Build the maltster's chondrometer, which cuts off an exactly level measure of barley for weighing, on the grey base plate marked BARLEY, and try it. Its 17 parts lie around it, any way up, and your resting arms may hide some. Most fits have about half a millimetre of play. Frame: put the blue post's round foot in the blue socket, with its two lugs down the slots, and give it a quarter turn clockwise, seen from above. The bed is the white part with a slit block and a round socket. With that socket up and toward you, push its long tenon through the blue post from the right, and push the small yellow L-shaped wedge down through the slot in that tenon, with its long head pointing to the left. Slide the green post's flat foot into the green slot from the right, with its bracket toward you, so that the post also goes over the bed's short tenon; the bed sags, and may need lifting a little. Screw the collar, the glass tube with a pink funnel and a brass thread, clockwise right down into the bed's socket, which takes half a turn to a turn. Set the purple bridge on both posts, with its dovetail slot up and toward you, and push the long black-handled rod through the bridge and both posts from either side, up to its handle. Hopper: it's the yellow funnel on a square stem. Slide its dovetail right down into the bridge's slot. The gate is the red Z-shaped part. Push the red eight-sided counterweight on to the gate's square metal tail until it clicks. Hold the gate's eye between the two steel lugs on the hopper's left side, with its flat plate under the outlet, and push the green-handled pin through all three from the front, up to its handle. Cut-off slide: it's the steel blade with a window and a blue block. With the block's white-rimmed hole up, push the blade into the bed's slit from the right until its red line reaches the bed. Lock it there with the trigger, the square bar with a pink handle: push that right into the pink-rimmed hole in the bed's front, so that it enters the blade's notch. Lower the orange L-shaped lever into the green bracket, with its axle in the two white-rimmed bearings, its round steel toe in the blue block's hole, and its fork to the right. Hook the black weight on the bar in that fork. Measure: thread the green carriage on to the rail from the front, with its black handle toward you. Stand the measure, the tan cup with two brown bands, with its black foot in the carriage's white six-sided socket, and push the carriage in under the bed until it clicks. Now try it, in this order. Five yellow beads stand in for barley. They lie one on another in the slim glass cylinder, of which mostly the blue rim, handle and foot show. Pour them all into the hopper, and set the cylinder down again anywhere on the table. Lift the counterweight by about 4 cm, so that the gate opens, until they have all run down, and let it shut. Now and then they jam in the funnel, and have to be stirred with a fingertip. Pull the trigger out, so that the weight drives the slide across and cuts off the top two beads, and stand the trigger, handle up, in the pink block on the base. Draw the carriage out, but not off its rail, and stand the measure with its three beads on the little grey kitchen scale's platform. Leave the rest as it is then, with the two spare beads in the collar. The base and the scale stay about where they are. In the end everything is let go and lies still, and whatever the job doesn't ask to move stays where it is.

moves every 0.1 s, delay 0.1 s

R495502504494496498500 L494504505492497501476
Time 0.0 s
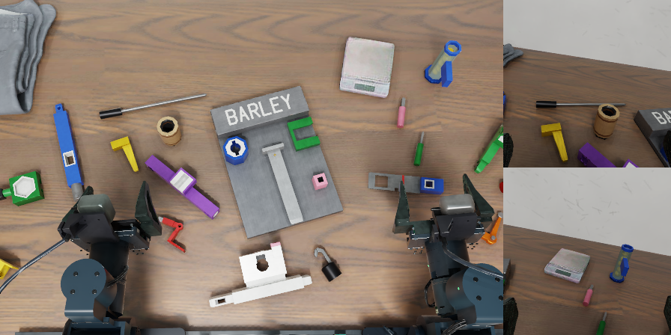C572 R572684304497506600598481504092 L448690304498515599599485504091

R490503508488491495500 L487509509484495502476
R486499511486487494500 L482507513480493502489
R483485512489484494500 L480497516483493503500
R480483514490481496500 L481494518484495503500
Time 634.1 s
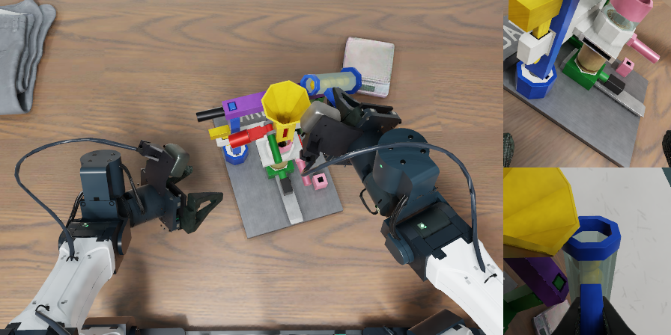C572 R533665332467522592546419536012 L483705309577546545563460433090

R487470492508493504490
R486474493507492505490
R485476493506492505490
R485477493505492505490
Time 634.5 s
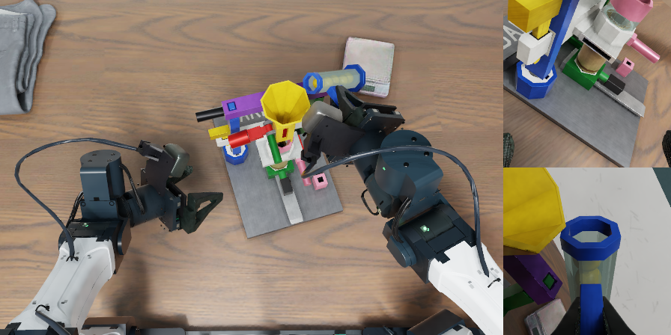C572 R533664332468521592546418534012 L483705309577546545563460433090

R485477493505492505490
R485479494505492505490
hold
R515530511492508496490
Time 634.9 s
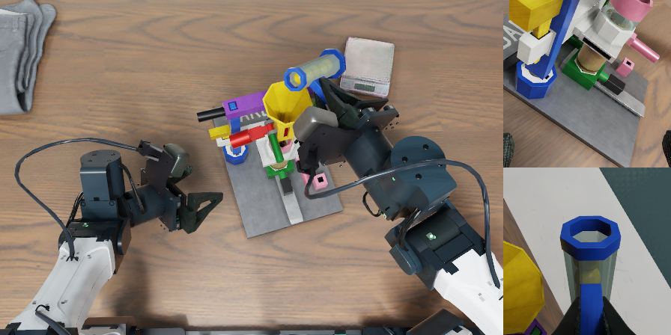C572 R525648327451505587548418531012 L483705309577546545563460433090

R516536513491510495490
R515532511492509496490
R513524508495508497490
R510516505497506498490
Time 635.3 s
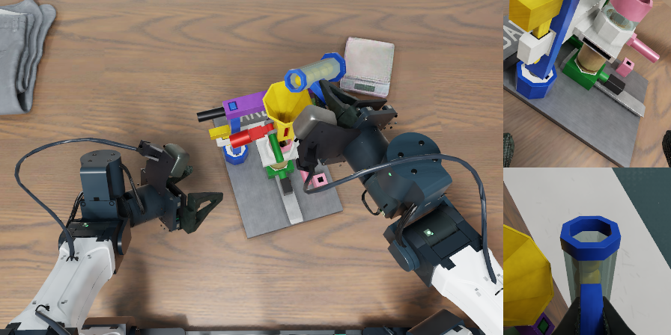C572 R527656329456513589547419534012 L483705309577546545563460433090

R506508503498504499490
R504502501
hold
hold
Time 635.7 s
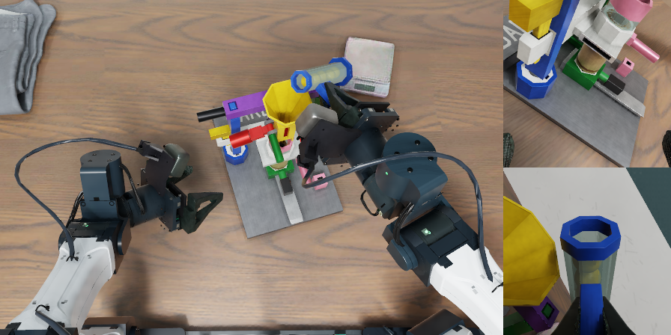C572 R528657330459514590547419534012 L483705309577546545563460433090

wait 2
R501499500504500495490
R502498502508500490490
R503498502512500485490
R502497501514500481490
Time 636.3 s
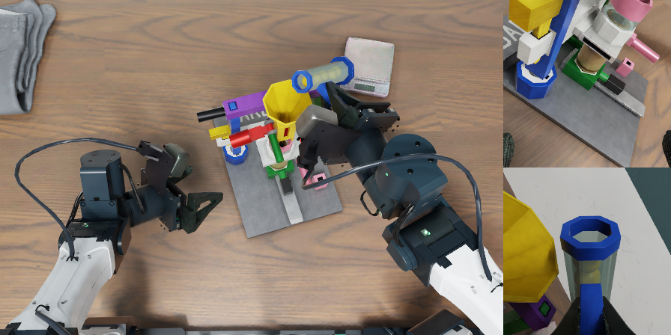C572 R529657330460511591544415529012 L483705309577546545563460433090

R501498501514501479490
R500498500514501478490
R499497500514501478490
R498499499513500478490
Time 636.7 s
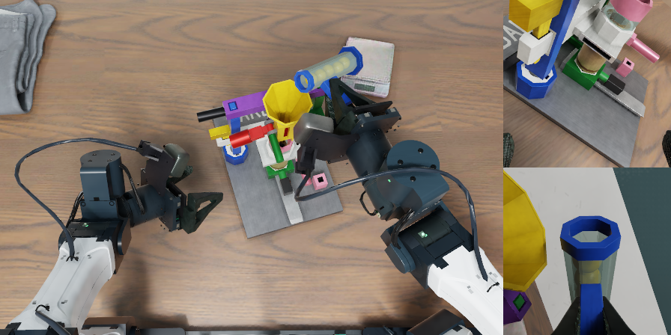C572 R531655331463505593528405516012 L483705309577546545563460433090

R496499499512500479490
R495499498512499481490
R494499498510499483490
R494500497508499485490
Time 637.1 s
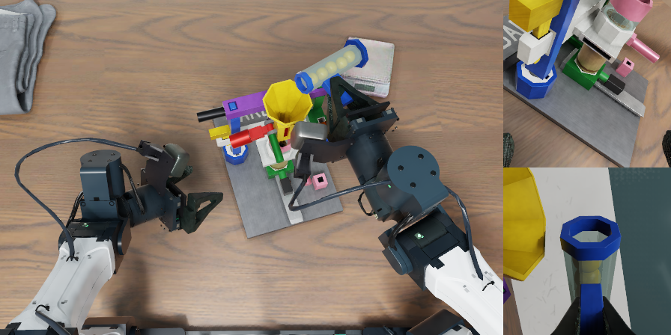C572 R531655331464500593512401505012 L483705309577546545563460433090

R494499498507499488490
R495499498507499490490
R495498498506499491490
R494499497505499491490
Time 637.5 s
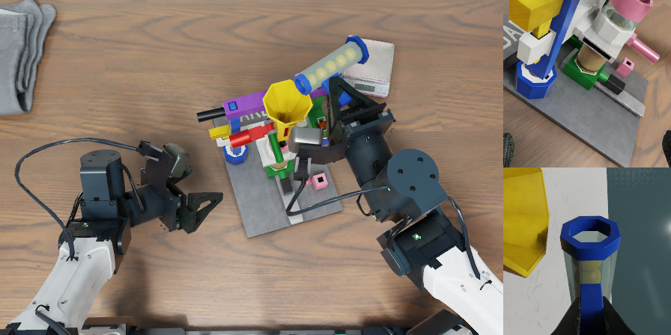C572 R531654331464498593502400499012 L483705309577546545563460433090

R494498497505499492490
R494498498505499492490
R495498498505499492490
R495498498506499492490
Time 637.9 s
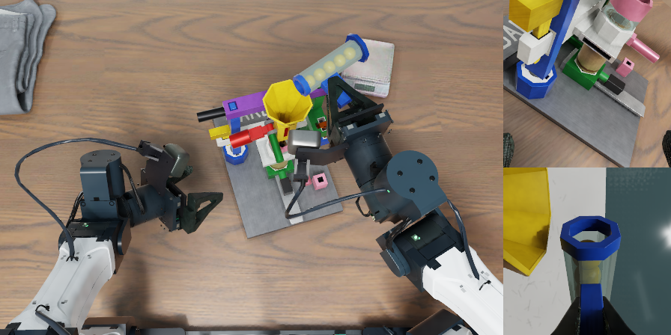C572 R531653331464497593497400496012 L483705309577546545563460433090

R494498497506499492490
R494499497505499492490
R494499497505499492490
R494498497505499492490
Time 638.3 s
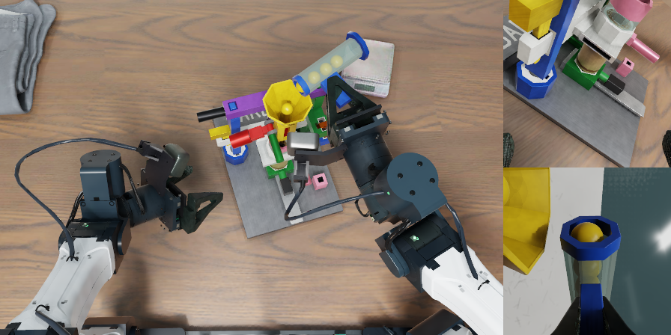C572 R530653330464495593492401491012 L483705309577546545563460433090

R493498497506499491490
R493498497506499490490
R493499497507499489490
R493499497507499489490
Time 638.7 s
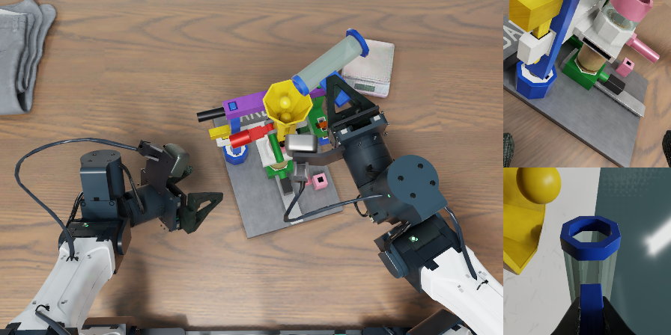C572 R530651330464492593485402486012 L483705309577546545563460433090

R494501497505498491490
R494502498503498493490
R494502498502498495490
R494501498501498496490
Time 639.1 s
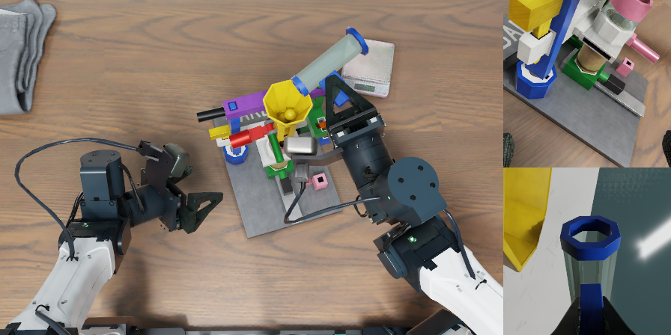C572 R530651330464491593480404483012 L483705309577546545563460433090

R494501498501498497490
R494501498501498497490
R494501498501498498490
R496501498
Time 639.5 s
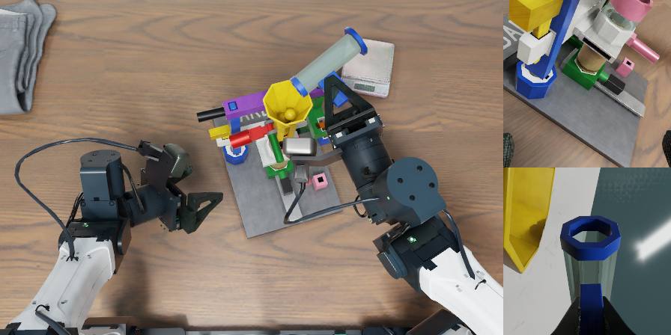C572 R529651330463491592478404482012 L483705309577546545563460433090

R498500499
hold
hold
hold
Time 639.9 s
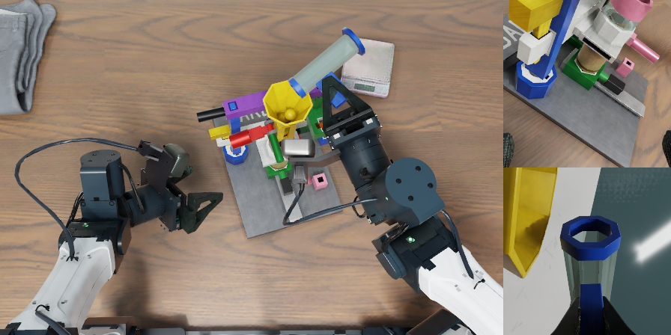C572 R529651330462491592478404482012 L483705309577546545563460433090

hold
R502500501495500507490
R506499503491500514490
R512497506488501520490
R518488507489503525490
R527483510491505528490
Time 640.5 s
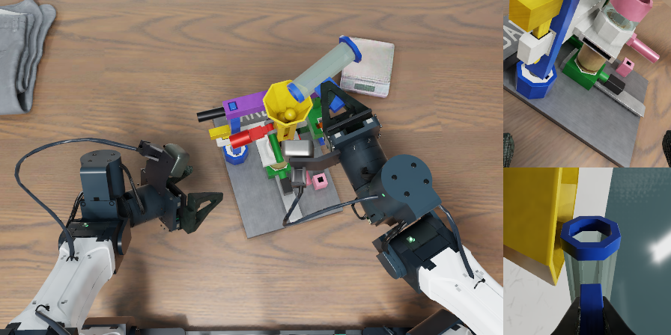C572 R529656330462499593488401494012 L483705309577546545563460433090

R533482513492507529490
R537487517493509530490
R537491517494509530490
R536498519495509529490
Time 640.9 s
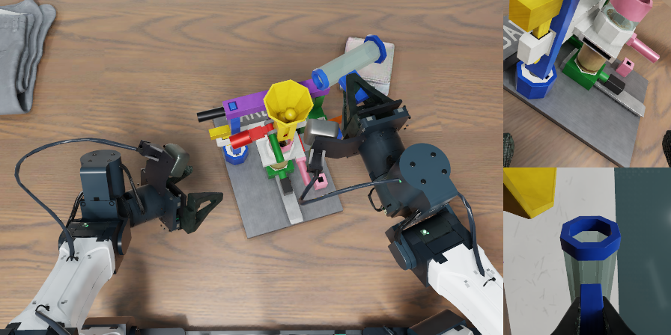C572 R540656335472500596513401503012 L483705309577546545563460433090

R534508521494508528490
R524511515494505521490
R524518514494505521490
R526520515495505521490
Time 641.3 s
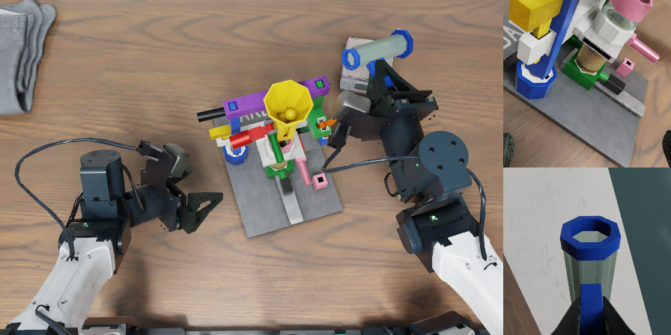C572 R550659341481498598537407505012 L483705309577546545563460433090

R525521515494506519490
R525526515493505519490
R527524516494506520490
R527523516495506519490
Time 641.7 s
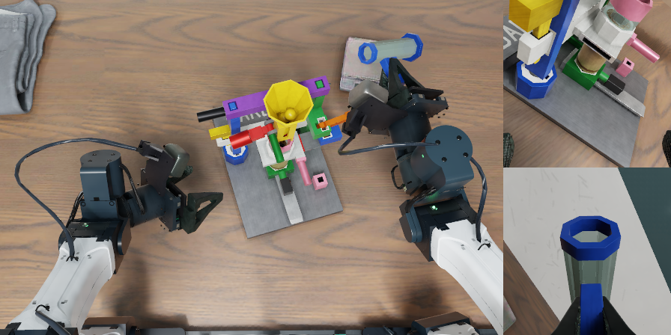C572 R558667347487500599552415507012 L483705309577546545563460433090

R527527516494506520490
R528527516495506521490
R527526515495506519490
R527528515494506520490
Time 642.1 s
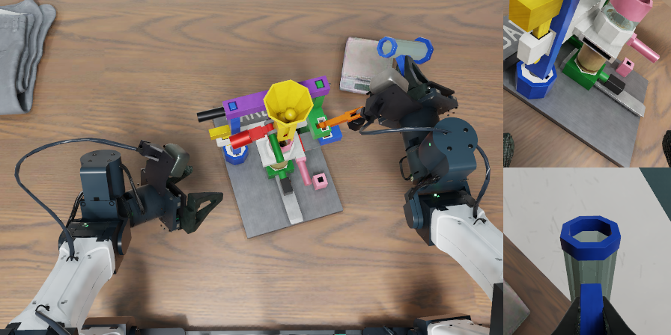C572 R565676352494504600566425507012 L483705309577546545563460433090

R528528516495506521490
R527524516496506520490
R528522517497506521490
R528519520498506521490
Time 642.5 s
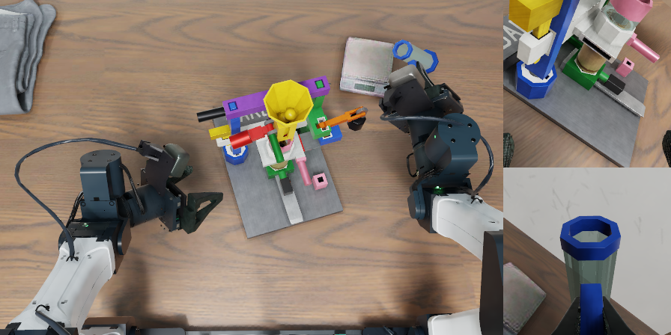C572 R572686355498510599577436508012 L483705309577546545563460433090

R526513520499506520490
R527511522500506520490
R528510524501507521490
R527508522501506519490
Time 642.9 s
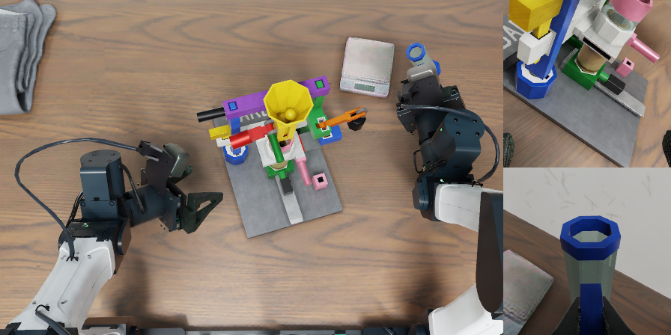C572 R580695360503515599587451505012 L483705309577546545563460433090

R527511522500506521490
R529511523501507522490
R525506521502506519490
R526509521501507520490
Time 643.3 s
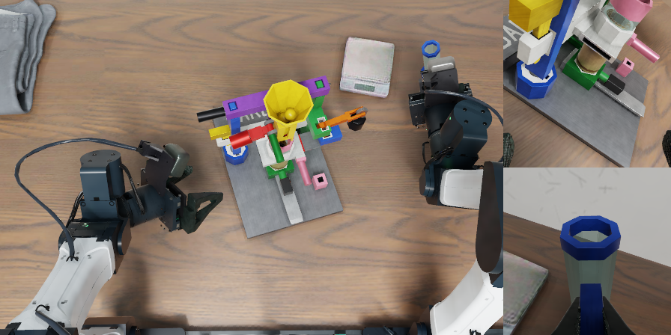C572 R587704365506521598595470500012 L483705309577546545563460433090

R526509522501506521490
R523506520501506518490
R522507517500506517490
R519506516500505516490
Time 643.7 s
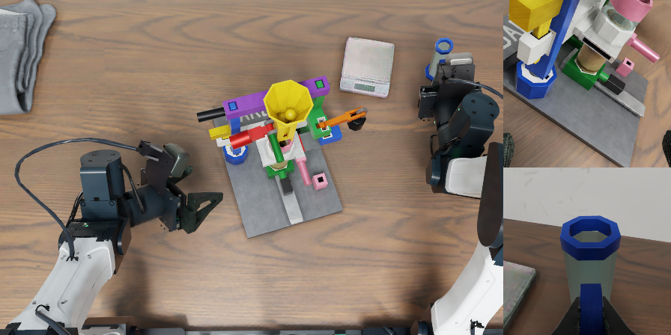C572 R592708369508523597599484496012 L483705309577546545563460433090

R519505516500505514490
R517506513500504512490
R514504512501503510490
R512503511501503508490
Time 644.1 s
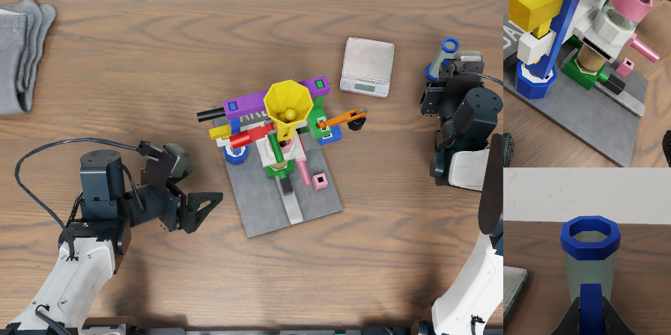C572 R595712371508526596600494493012 L483705309577546545563460433090

R511502510501503506490
R511501509502502504490
R510501508502502504490
R510502507502502503490
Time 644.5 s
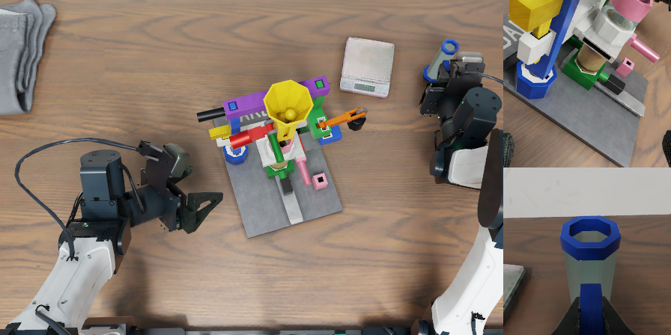C572 R596716372508528596600498492012 L483705309577546545563460433090

R510498508503502502490
R510495508503502502490
R510492508503502502490
R510491508503502502490
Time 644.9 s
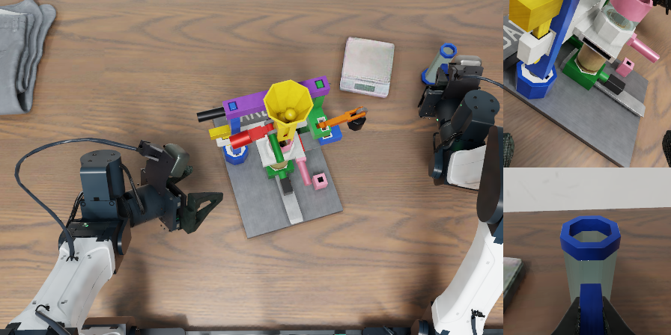C572 R596717372508528596600499492012 L483705309577546545563460433090

R509491508503502502490
R509491508503502501490
R508494506502502501490
R505498503
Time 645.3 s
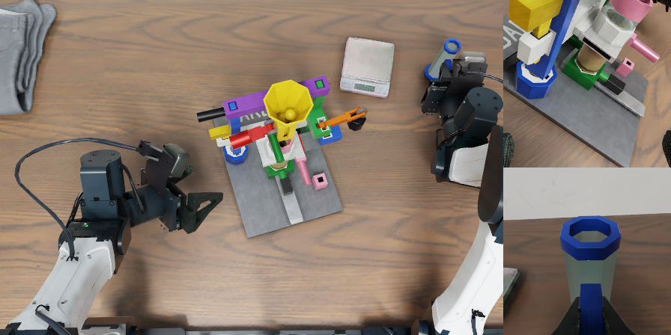C572 R598715374509525596600500491012 L483705309577546545563460433090

R502501501
hold
hold
hold
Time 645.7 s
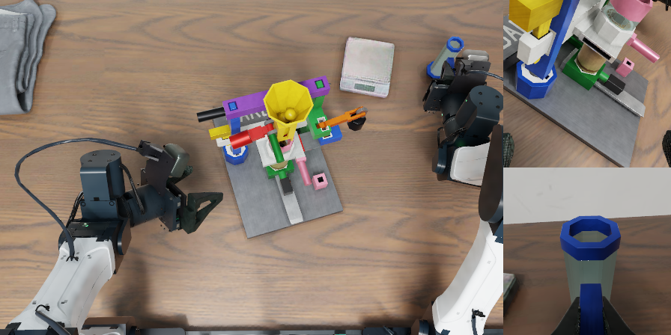C572 R598715374509525596600500491012 L483705309577546545563460433090

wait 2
R500502500
R500504500
R500505500
R500505500
R500503500
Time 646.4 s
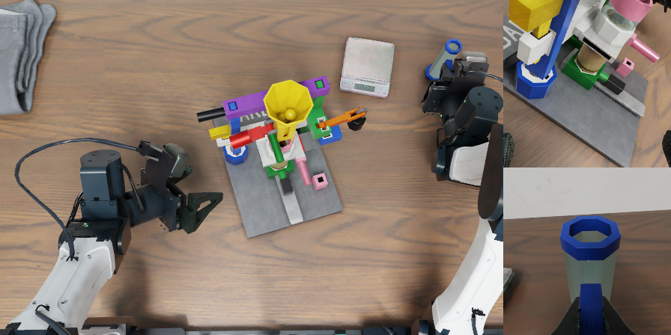C572 R598718374509527596600500491012 L483705309577546545563460433090

R500502501
hold
hold
R500501499501500500514
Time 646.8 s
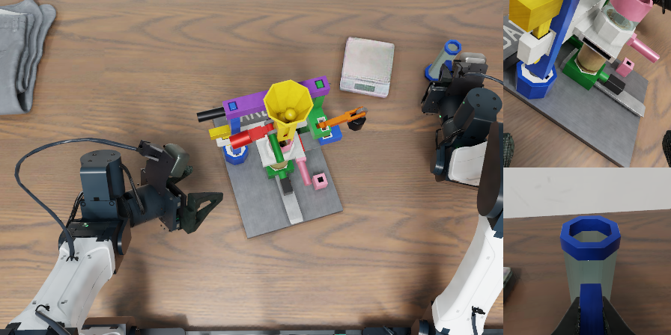C572 R598718374509526596600500491012 L483705309577546545563460433090

R499501499501500500514
R499501499500500500511
R499504498
R499503498
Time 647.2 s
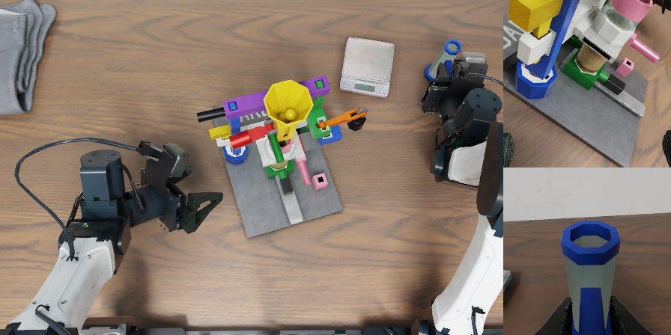C572 R598717374509525597600500491024 L483705309577546545563460433090

R499503498
R499502493
R498501487
R497499481
R498496478
R499488481
R500480485503500499500
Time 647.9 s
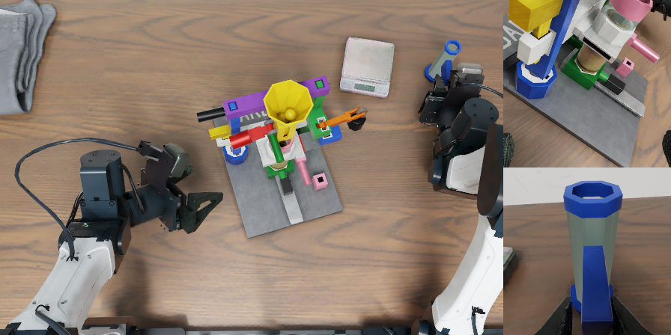C572 R598721368509529595600501490024 L483705309577546545563460433090

R500479488504500499500
R499482488503500499500
R499485488
R499484487
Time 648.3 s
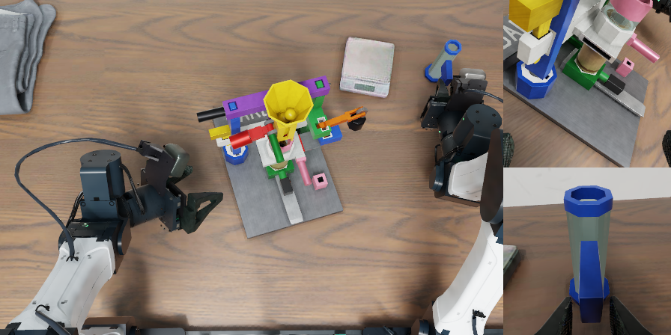C572 R597719366510528595599501490024 L483705309577546545563460433090

R499484489503499499500
R499484492503499499500
R499486495503499499500
R498486496
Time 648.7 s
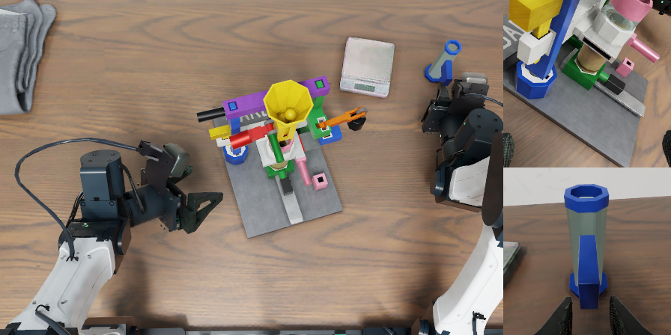C572 R598719364510528596599501490024 L483705309577546545563460433090

R499486496
R499487496
R499488497
R499493498
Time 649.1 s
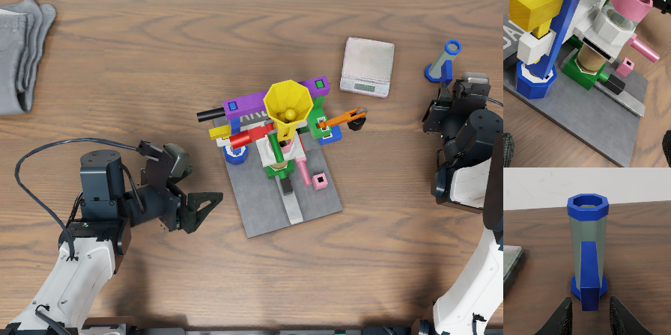C572 R597716363510526596599501490024 L483705309577546545563460433090

R499499499
hold
hold
R489498490496501500500 L503499501505500501460
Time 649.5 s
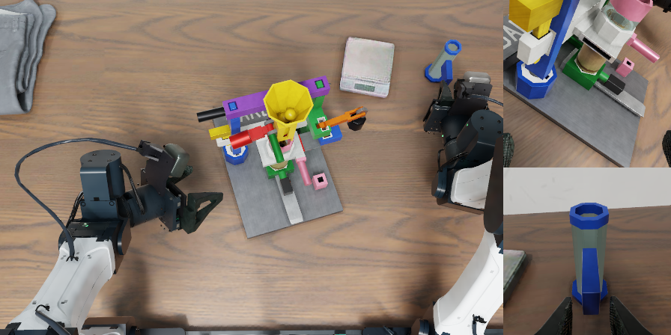C572 R597715363509525596600501490024 L483705309577546545563460433090

R479495479492502501500 L506499503509500503460
R472490473491504501500 L508501502511500504460
R478489483495504500500 L506503500506499504460
R481493482494505499500 L503502501507497503460
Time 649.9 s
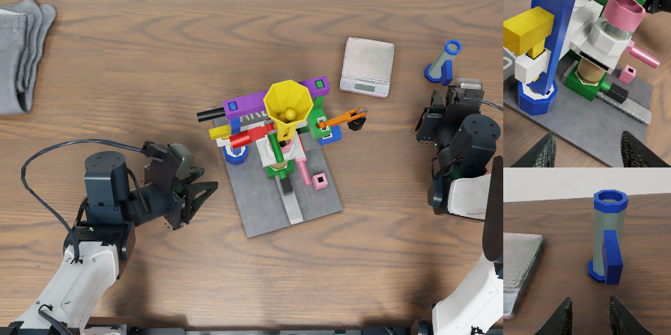C572 R589711356508532594600500491024 L485704311576543549563470428020

R481500476491506499500 L503499502510496503480
R474497470490505499500 L504498502511496503500
R483494480495505499500 L502500501507496502500
R484493481496505498517 L502499503507496501500
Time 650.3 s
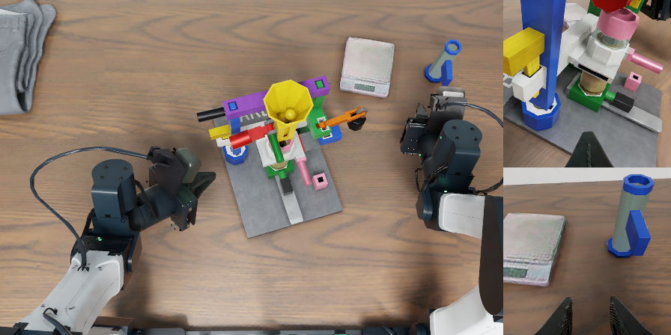C572 R581710348510541591599498490024 L487702312575537555564481425000

R481498476493505497517 L504497505509496501500
R473496471491503496508 L506496505510496501500
R483494480495504497500 L503503503504496501500
R485493481497503496500 L504504505503496500500
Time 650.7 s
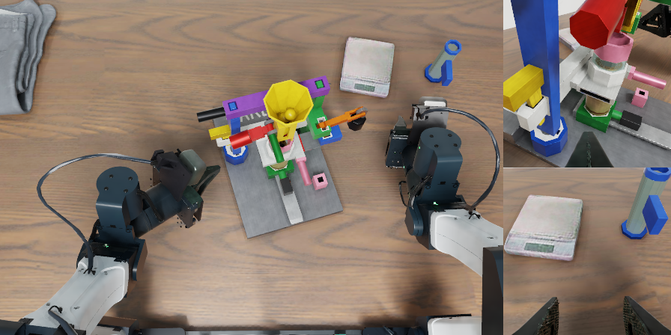C572 R572707340511547588599494491040 L489699314574529561565492424000

R482498476494502495500 L507501508505497499500
R474497471493501494500 L510499509506497499500
R483494481497502495500 L506503505502497500500
R484494481498502494500 L505503506501497500500
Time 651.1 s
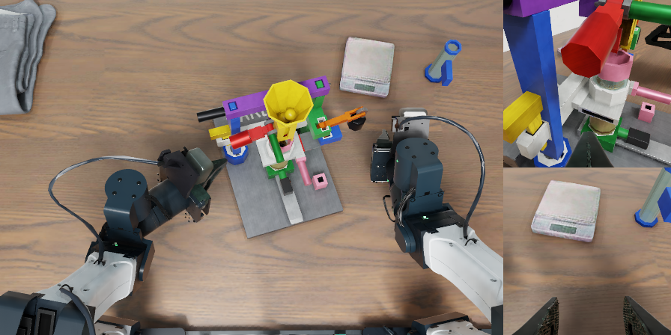C572 R564705332510551585599489495040 L492697316575522563565499424000

R482498476496500492500 L506501508502497499500
R475496472496498491500 L509500510503497499500
R485495481499500493500 L507500509502497499500
R485495482500500493500 L506499510501497499500
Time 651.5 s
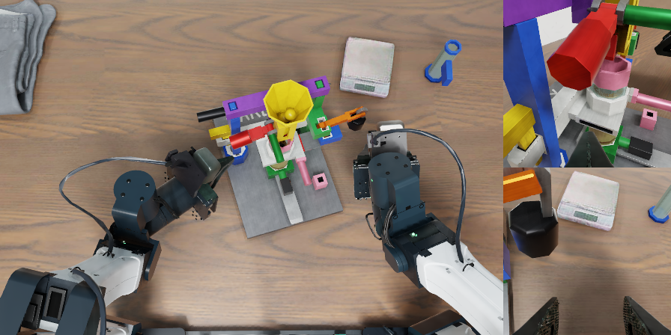C572 R555703324508554584598482502040 L495697317575519563564501423000

R482496478500499491500 L506498512501497499500
R476496474500497490500 L508496514501497499500
R475494475502497489500 L509495515502497499500
R476494478504497489500 L509495515502497499500
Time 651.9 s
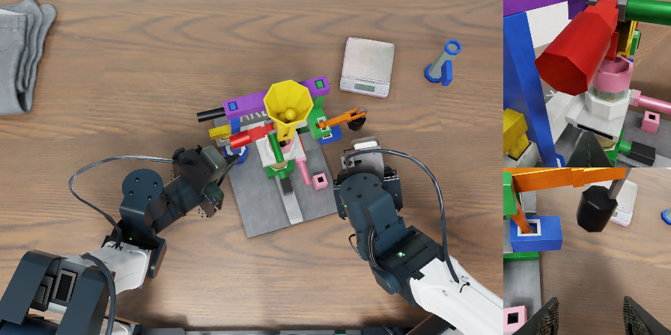C572 R546703315505555584595473512040 L498697319575519563564501423000

R482492485505499491500 L506497513
R486492488506500492500 L503496511
R487493491506501493500 L502495509
R487495492505500493500 L502495508
